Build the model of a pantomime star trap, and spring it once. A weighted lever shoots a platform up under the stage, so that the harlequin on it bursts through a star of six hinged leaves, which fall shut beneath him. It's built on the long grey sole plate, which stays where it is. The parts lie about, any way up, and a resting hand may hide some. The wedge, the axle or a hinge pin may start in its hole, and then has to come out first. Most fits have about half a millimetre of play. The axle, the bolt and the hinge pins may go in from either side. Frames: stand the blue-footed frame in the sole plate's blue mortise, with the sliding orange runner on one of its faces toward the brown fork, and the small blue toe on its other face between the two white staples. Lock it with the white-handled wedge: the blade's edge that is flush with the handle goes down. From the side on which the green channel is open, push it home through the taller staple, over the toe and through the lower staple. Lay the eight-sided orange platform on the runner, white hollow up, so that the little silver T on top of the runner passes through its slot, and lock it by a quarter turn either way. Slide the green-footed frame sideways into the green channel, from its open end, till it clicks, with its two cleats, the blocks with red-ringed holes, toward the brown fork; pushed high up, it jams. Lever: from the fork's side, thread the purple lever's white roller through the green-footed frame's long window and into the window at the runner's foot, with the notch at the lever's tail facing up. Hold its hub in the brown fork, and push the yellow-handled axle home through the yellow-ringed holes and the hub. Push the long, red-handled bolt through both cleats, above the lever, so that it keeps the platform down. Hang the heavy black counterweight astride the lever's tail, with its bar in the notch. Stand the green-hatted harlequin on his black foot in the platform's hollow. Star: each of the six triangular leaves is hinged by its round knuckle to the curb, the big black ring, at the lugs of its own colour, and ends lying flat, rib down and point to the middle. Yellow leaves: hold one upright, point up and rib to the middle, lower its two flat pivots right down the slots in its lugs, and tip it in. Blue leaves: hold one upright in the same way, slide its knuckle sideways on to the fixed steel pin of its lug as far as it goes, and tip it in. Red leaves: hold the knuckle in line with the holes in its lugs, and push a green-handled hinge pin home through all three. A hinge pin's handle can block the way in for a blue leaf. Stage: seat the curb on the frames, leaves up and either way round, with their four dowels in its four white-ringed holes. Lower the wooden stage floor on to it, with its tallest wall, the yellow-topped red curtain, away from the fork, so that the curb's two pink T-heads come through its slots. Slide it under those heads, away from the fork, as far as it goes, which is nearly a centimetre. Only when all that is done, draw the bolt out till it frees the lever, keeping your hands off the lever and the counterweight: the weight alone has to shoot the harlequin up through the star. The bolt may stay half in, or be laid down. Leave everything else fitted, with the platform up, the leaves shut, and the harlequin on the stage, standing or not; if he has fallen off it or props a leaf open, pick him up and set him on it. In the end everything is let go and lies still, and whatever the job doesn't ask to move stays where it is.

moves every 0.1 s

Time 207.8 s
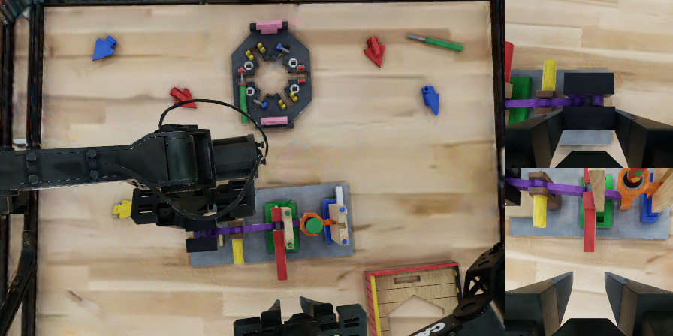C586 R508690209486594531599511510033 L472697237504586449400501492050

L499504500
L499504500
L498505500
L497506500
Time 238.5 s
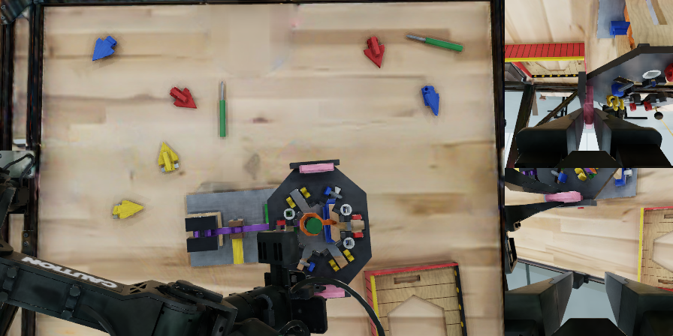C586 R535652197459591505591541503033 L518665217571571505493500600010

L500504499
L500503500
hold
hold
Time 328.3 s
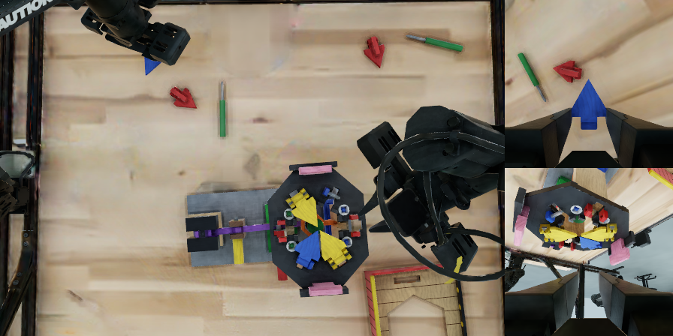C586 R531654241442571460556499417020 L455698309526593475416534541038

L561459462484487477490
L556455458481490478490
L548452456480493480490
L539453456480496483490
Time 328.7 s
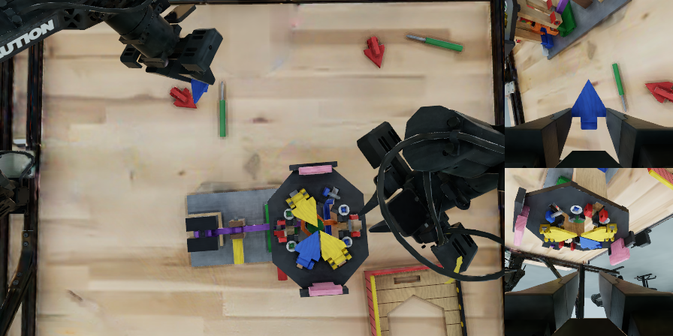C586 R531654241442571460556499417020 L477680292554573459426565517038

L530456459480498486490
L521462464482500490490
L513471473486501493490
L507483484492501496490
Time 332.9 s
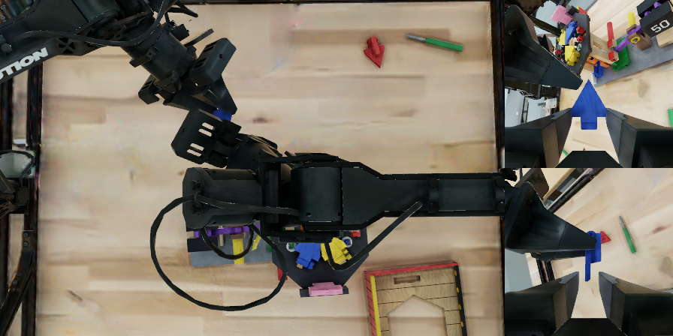C586 R483662273456576548573561470020 L485665279564554445435576500038

R497504502
R498503501
R498503502
R498503502
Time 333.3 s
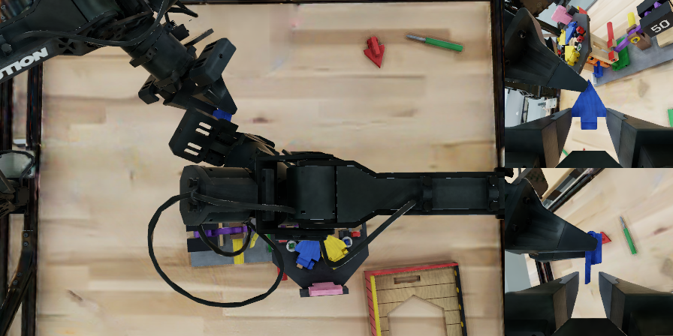C586 R482663274456576548574561470020 L485665279564554445435576500038

R498505503
R498504502
R497503502
R498503502
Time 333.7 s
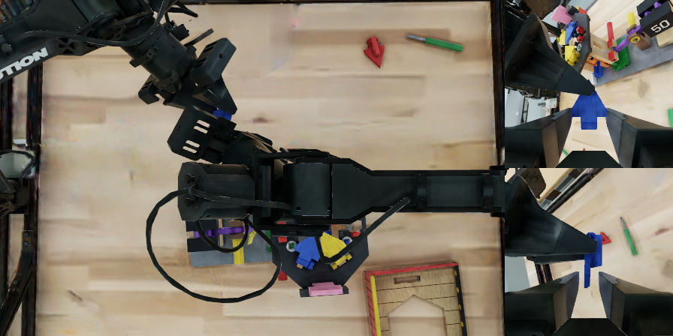C586 R482664275456576548574561470020 L485665279564554445435576500038

R498503503
R498504503
R499501501
hold
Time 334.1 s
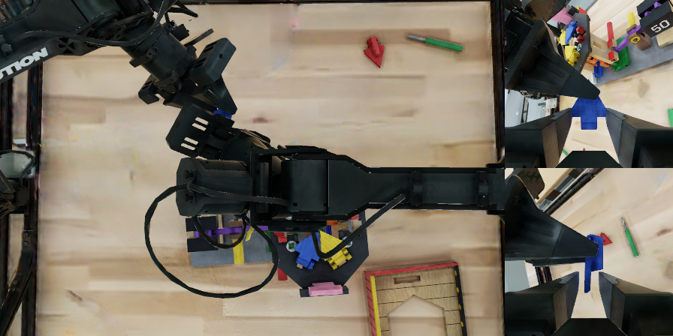C586 R481666275456576548574561470020 L485665279564554445435576500038

R500500500501500500480
R499500501501500500480
R500500500500500500490
hold
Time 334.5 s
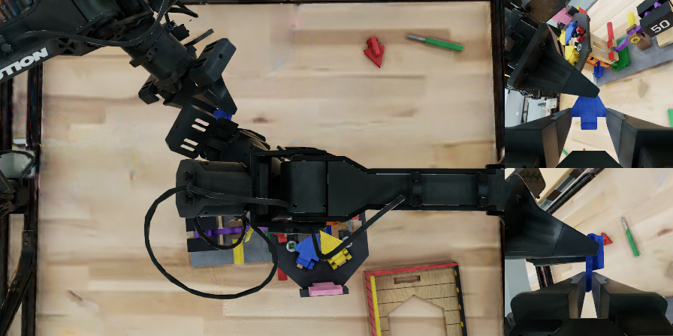C586 R481665275456576548573561471005 L485665279564554445436576500038

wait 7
L500500500500500500514
L500499500500500500514
L500500500500500500512
hold
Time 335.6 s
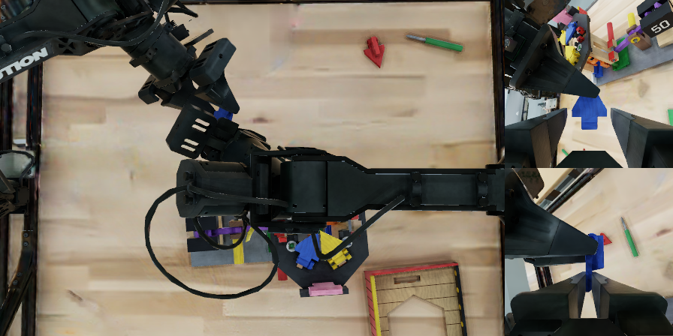C586 R481666275456576548574561471005 L485665279564554445435576500050

hold
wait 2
L498495503
L495491505
L492487507
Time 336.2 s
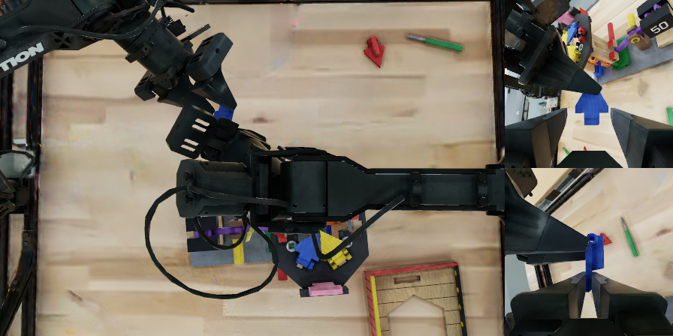C586 R481666275456576548574561471005 L484663280564554445435576499050

L491485508
L490484508
L489484507
L493491504
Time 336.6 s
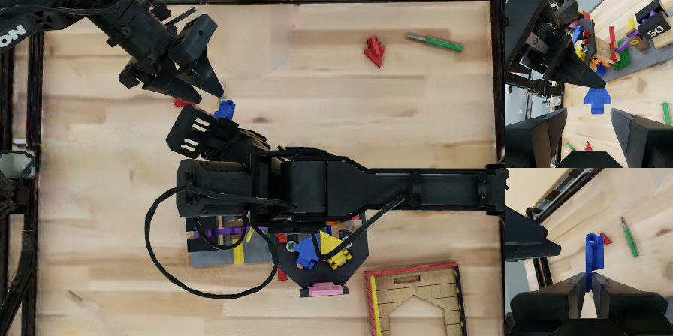C586 R481666275456576548574561471006 L480657283564554445436576499050

L498496501
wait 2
R500499499
R502497497499501502496
R504493495497504505496
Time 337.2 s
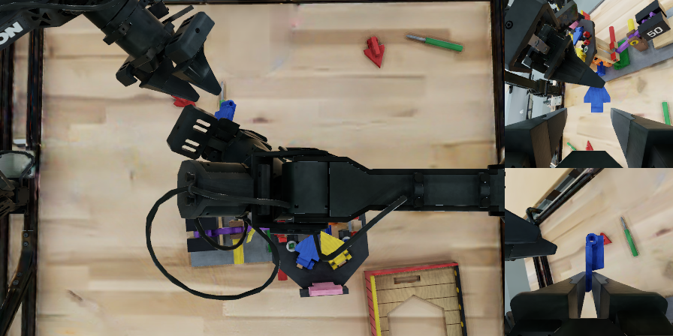C586 R481665275456576548574561471006 L479656283564554445436577500050

R507491491496506507496
R509488489495508509496
R512486487494509510496
R515485486492510512496
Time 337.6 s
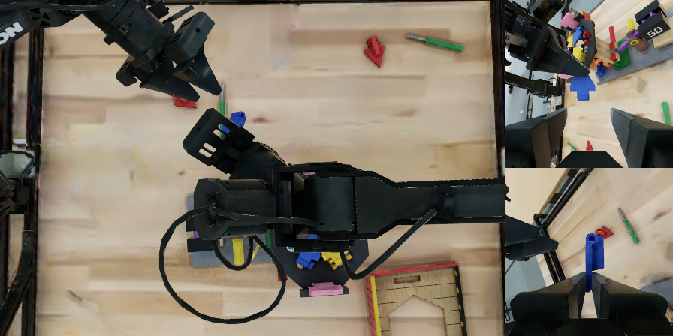C586 R484661271452574548562567459006 L480656283564554445436577500050

R517484484491511514496
R519484483490512515496
R521484483488513516496
R524484483487513517496
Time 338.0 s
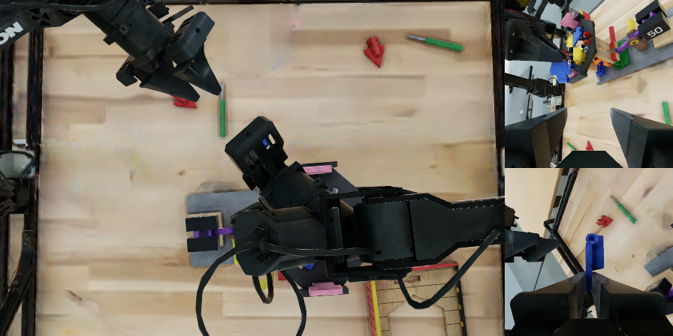C586 R493653263445569547536571439006 L480656283564554445436577500050

R526485483486514518496
R527487484485514518496
R527488485484513518496
R528490487483513518496
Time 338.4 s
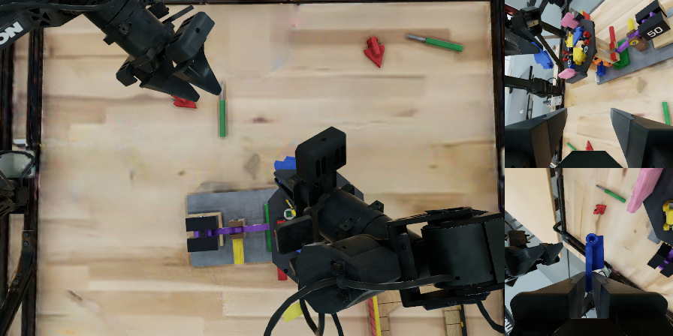C586 R503648257437563545506562421006 L480656283564554445436577500050

R528492488483513517496
R527494489483512517496
R527496490483511517496
R525498492483511516496
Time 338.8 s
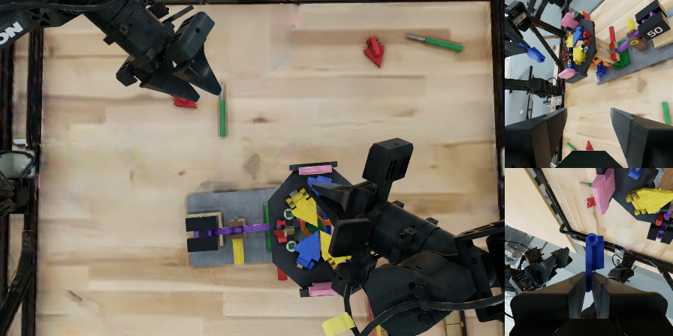C586 R514645253429557542479540411006 L480656283564554445436577500050

R524499494483510514496
R522500495484509513496
R520501495485508512496
R517502496487507510496
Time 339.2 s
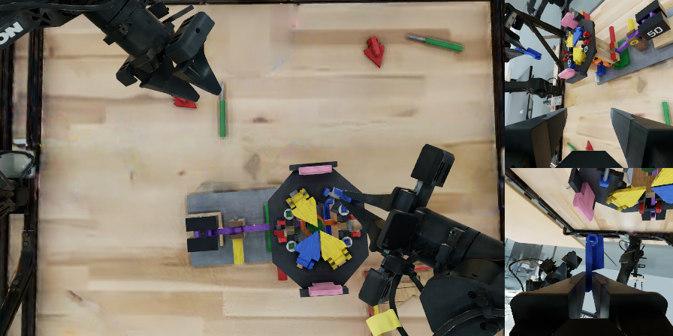C586 R523645250425552540462516409006 L480656283564554445436577500050

R515502497489505509496
R512502498491504507496
R508502499493503505496
R504501500496502503496
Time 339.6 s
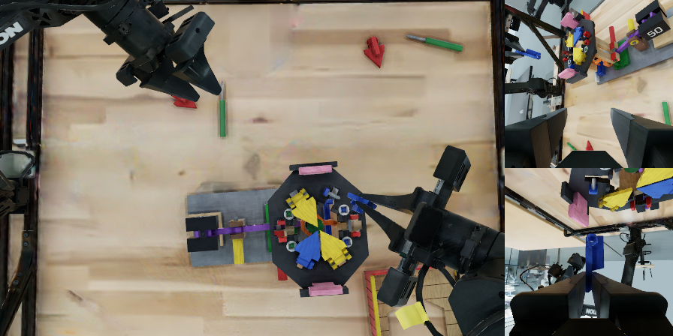C586 R527646250422550538457503410006 L480656283564554445436577500050

R502500500
hold
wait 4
R499505500
R498519499
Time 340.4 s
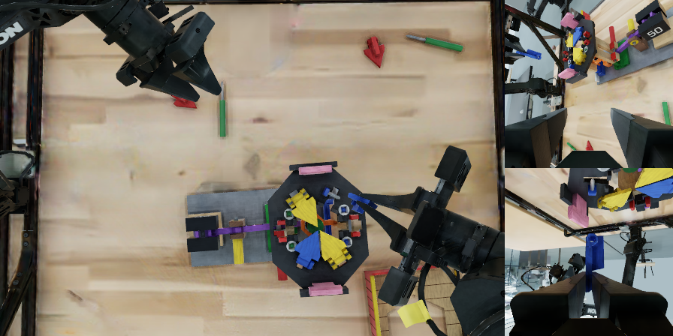C586 R527646250422550538456501410006 L480656283564554445436577500050

R498535498
R499544499
R501542501
R502528501
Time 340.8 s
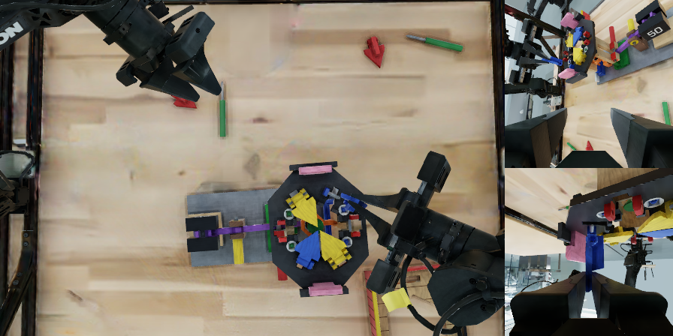C586 R527663250422550538456501410006 L480656283564554445436577500050

R501512500
R500502499
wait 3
R499501500
R499501499499499500496
